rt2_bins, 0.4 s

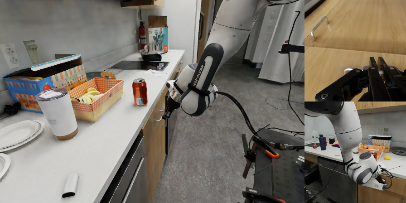R 630 -124 80, 47 -8 -88, -22 95 -21, 10. Camera 285 493 546, 50 -73 -46, -83 -55 -4

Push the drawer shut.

0 128 128 128 128 128 127 227
